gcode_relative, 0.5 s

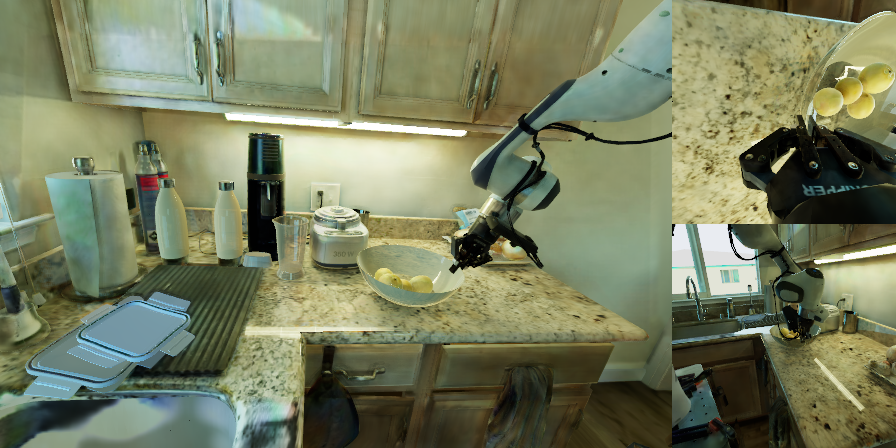R 580 78 91, 16 39 -91, 34 84 42, 6. Camera 90 690 427, 87 -39 -31, -39 -92 7

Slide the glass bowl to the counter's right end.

G91 G1 X-9.3 Y-21.8 Z18.2 A-3.5 B1.5 C0.1 S0.2
